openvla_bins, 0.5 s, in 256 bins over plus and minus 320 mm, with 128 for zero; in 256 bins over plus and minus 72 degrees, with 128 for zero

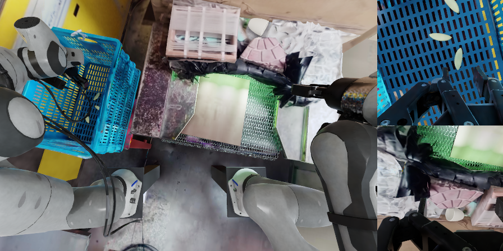R 358 -114 506, -1 -33 94, -100 -2 -2, 88. L -524 -195 822, -11 34 93, -88 -47 6, 36. Camera 867, 2 -15 -99

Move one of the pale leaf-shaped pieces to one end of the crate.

128 128 128 128 128 128 255 123 131 167 130 130 138 107
